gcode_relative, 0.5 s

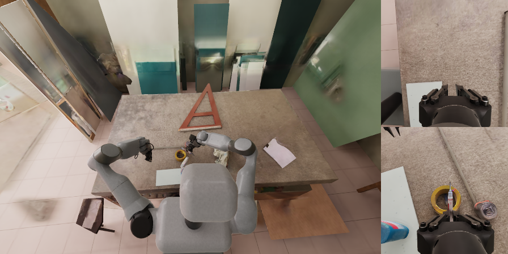R 585 50 132, 13 44 -89, 96 -27 0, 10. L 491 352 136, 0 0 -100, 100 2 0, 21. Camera -91 5 1337, 62 0 -79, -1 -100 -1

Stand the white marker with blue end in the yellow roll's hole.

T1 G91 G1 X10.8 Y61.8 Z-23.3 A2.4 B-0.7 C-4.2 S0.0
